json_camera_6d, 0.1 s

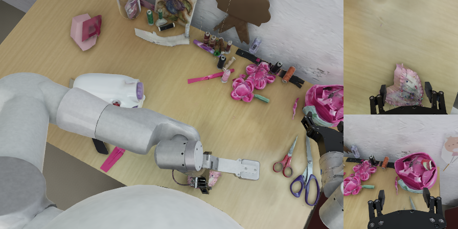R 375 19 741, 25 -58 77, 95 30 -9, 71. L 101 160 829, 34 31 89, -10 95 -29, 71. Camera 905, 0 -27 -96
{"right": {"position": [0.375, 0.019, 0.741], "rotation": [0.181, -0.756, -0.629, 0.950, 0.299, -0.086], "gripper": 0.071}, "left": {"position": [0.101, 0.160, 0.829], "rotation": [0.934, -0.010, -0.357, -0.101, 0.951, -0.292], "gripper": 0.071}}

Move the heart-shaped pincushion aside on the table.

{"right": {"position": [0.375, 0.019, 0.741], "rotation": [0.181, -0.756, -0.629, 0.950, 0.299, -0.086], "gripper": 0.071}, "left": {"position": [0.102, 0.165, 0.834], "rotation": [0.935, 0.001, -0.354, -0.113, 0.949, -0.295], "gripper": 0.071}}
